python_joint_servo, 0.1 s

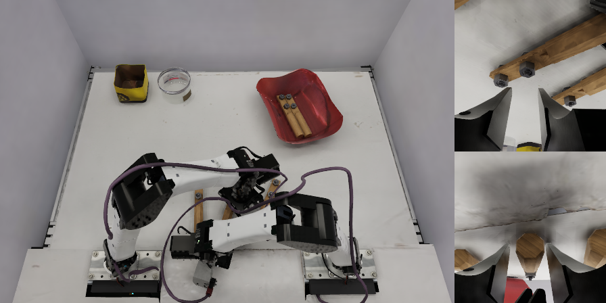R joints 86 120 74 -49 16 -71, 95 25 15, 25 -10 -96, 30 95 -2, 45. L joints -63 113 82 -57 1 81, 195 -3 64, 1 -1 -100, -62 78 -2, 34. Camera -164 18 978, 49 0 -87, -1 -100 0
right.servo_j([1.507, 2.089, 1.289, -0.858, 0.271, -1.232])
right.gripper.move(0.045)
left.servo_j([-1.107, 1.976, 1.437, -0.994, 0.009, 1.422])
left.gripper.move(0.034)

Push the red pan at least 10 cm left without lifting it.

right.servo_j([1.507, 2.087, 1.294, -0.852, 0.269, -1.239])
right.gripper.move(0.046)
left.servo_j([-1.049, 1.861, 1.374, -1.057, 0.017, 1.290])
left.gripper.move(0.035)
